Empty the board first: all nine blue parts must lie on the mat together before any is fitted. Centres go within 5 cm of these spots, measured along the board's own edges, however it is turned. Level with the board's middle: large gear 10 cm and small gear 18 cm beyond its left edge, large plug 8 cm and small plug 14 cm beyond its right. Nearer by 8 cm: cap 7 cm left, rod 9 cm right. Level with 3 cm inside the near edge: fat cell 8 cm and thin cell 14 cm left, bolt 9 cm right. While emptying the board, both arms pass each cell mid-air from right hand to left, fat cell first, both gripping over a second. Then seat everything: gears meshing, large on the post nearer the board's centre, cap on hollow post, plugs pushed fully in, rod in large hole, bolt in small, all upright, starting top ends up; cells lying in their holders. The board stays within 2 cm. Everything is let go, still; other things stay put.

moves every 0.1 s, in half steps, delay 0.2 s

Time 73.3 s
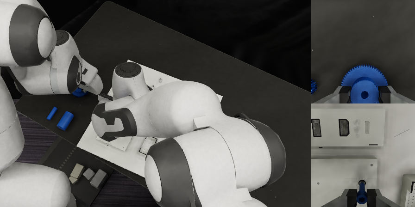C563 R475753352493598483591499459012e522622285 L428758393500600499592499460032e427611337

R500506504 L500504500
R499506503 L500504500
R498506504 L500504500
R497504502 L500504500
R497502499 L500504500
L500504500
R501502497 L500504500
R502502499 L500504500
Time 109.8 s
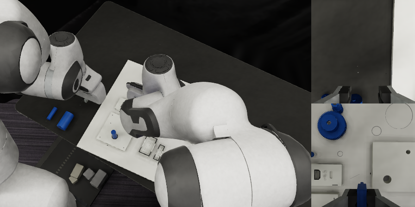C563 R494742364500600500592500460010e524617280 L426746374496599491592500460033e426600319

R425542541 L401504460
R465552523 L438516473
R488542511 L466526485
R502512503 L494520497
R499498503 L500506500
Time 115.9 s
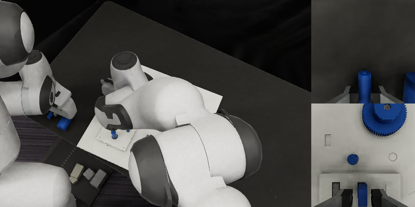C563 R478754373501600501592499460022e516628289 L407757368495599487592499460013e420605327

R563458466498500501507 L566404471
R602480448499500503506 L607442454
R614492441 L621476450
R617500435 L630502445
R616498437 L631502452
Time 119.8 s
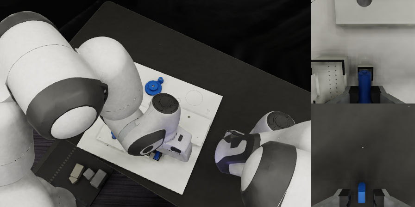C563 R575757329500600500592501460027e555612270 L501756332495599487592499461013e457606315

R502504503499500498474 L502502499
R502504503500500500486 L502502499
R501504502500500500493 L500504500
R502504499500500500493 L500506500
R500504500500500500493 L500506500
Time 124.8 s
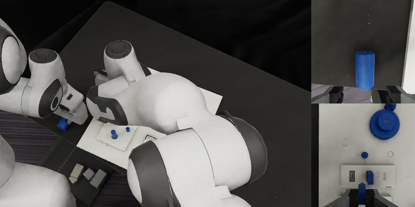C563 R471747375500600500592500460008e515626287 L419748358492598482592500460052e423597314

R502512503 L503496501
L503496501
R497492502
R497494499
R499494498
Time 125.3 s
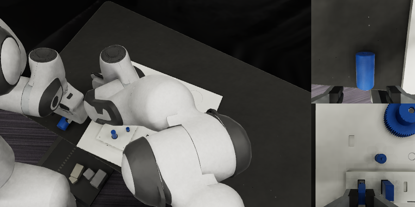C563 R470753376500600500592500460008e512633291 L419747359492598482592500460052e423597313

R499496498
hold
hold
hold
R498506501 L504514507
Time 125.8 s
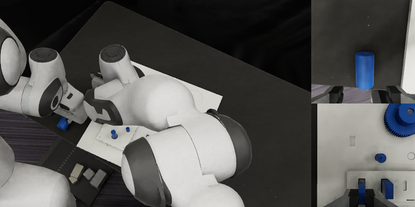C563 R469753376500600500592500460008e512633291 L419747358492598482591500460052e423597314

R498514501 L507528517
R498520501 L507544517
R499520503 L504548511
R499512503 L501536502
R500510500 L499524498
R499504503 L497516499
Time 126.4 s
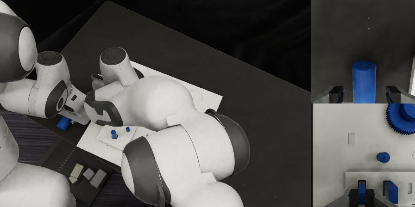C563 R469756376500600500592500460008e512634291 L420756360492598482591500460052e425602324

R499504503 L498512501
R499504503 L498510501
R497504502 L499508503
R498502501 L498506501497500499460
R500502500 L499504503497500499460
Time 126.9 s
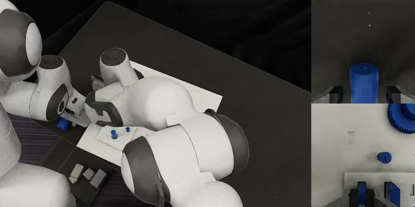C563 R469756376500600500592500460008e512635292 L420758360492598482591500460052e425604327

L499502503500500500463
R503504501 L501502502500500500468
R501504502 L500504500500500500469
R500504500 L500502500500500500469
R498504501
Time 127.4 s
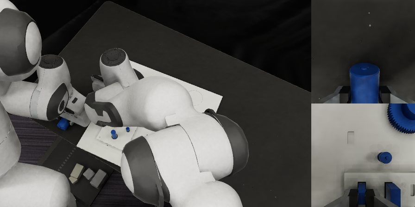C563 R469757376500600500592500460008e511635292 L420758360492598481591499459032e425604328

R498504501
R498504501
R500504500
R500504500
R500504500
R500504500
R500504500
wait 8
R500502500
R500502500500500500514
R500500500500500500513
R500500500500500500512
R501494502
R501484502
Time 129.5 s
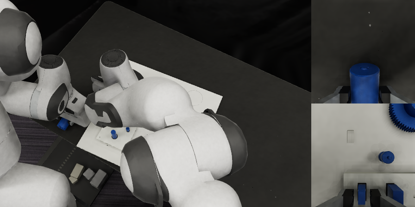C563 R469758376500600500592500460021e511635292 L420758360492598481591499460032e425604328

R501476502
R502458499
R501446497
R506422494
R512406493
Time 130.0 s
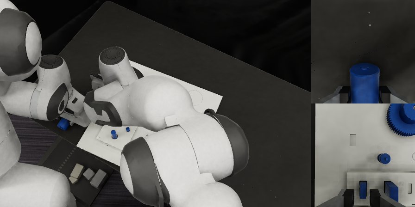C563 R469752376500600501592500460019e512631289 L420758360492598481591499460032e425604328

R550406471498500501540 L498490501
R581418448498500501540 L498478501
R610454431498500501540 L502444499
R614476429501500502525 L502418496
R612490430501500502514 L538404482
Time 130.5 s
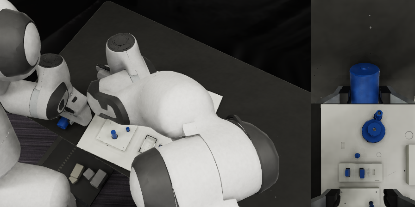C563 R484732368501600500591499459064e519616278 L420755361492598481592499460032e425601321

R614486429501498502505 L572408470
R615480431 L617446458
R615482431 L629478455
R612486430 L633504455
R614486429 L633502458
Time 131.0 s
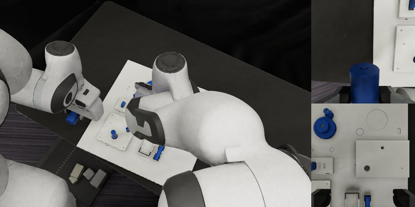C563 R510730353501600500591499460076e528604265 L437737355492598482591500459032e424593299

R613482432 L631496459
R613482432 L630496457
R613484432 L632500456
R612486430 L631502459
R605486437 L607532466
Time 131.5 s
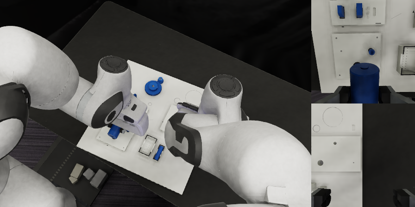C563 R543727334501600500591499459076e534597250 L474738343492598482591499459032e435595301

R594488443 L583558475
R565490460 L538568490
R543492470 L513552499
R514494488 L497516502
R503496494
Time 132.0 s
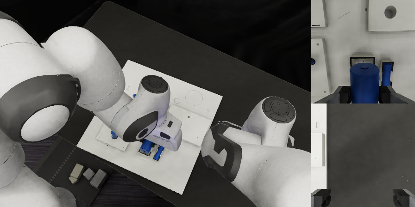C563 R563725323500600500591500460076e536595242 L492749338493598481591499460032e448600311

L499494498
L497494499
L498496501
L497496499
hold
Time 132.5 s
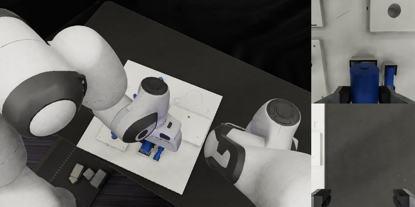C563 R564725322500600500592500460076e536594241 L492750338493598481591499460032e449602313

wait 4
L500504500
L500508500
L500510500
L500510500
L501506502
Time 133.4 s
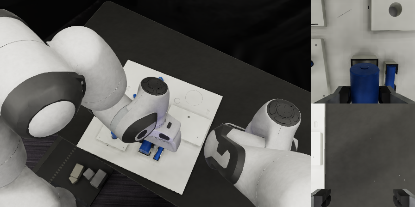C563 R564725321500600500592500460076e536594241 L492751338492598481591500459032e449602313

L502504503
L501504502
hold
L501504497
L501502497
L502502499
L503502501
L503504501
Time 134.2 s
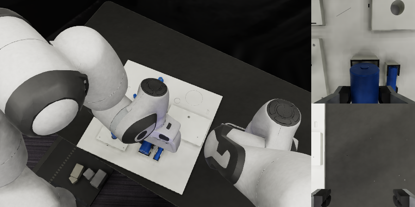C563 R564725321500600500592500460076e536594241 L492752338492598481591499459032e450602314

L500506500
L500506500
L500506500
hold
hold
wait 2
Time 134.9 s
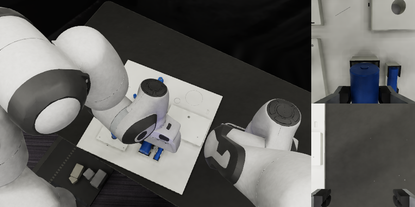C563 R564725321500600500592500460076e536594241 L491752338492598481591499459032e451603315

L500510500
L500518500
L500520500
L501514502
L501506502
L501504502
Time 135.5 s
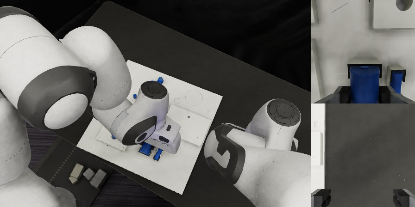C563 R564725321500600500592500460076e536594241 L492756338492598481591499460032e452605317

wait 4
L500502500500498500514
L500502500500498500512
L500500500500500500512
hold
L500486500
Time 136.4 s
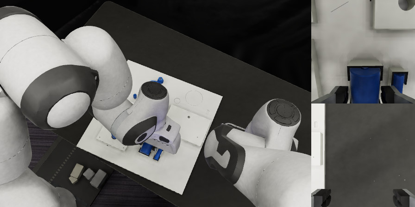C563 R564725321500600500592500460076e536594241 L492757338492598481592500460044e452605317

L500478500
L499460498
L498452497
L495430499
L491414501
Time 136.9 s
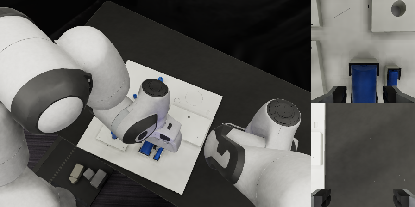C563 R564725321500600500592500460076e536594241 L492750338492598482592500460044e448601311

L475394510503500498534
L460386514509500495534
L438390524515500494523
L429400529517500493500
L432416530515500494500
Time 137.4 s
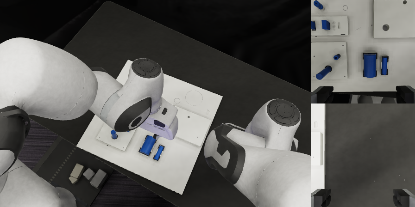C563 R564725321500600500592500460076e536594241 L485725342496599488592499460079e430593289

L437426527513500495500
L457448518510500497500
L470464513508500498500
L486488504
L492498502
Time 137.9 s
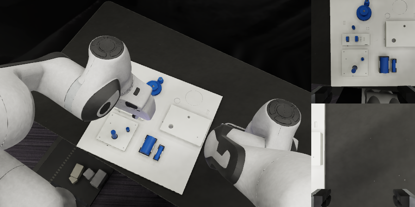C563 R564725321500600500592500460076e536594241 L473708348501600499592499460079e415594267

L496502498
hold
hold
hold
hold
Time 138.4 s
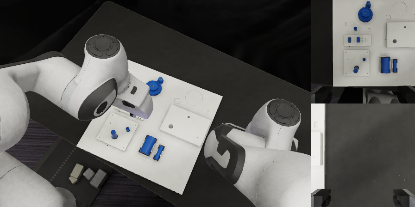C563 R564725321500600500592500460076e536594241 L472708349501600500592499460079e414595266

hold
hold
hold
hold
hold
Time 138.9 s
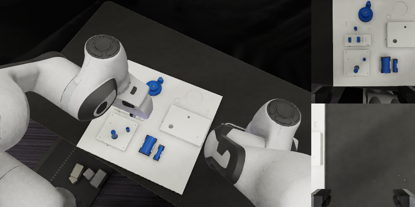C563 R564725321500600500592500460076e536594241 L472708349501600500592499460079e414595265

hold
hold
hold
hold
hold
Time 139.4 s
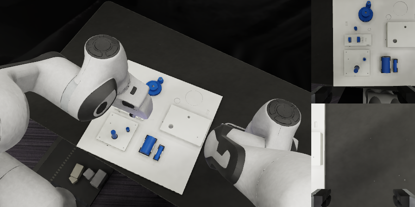C563 R564725321500600500592500460076e536594241 L472708349500600500592499460079e414595265

done
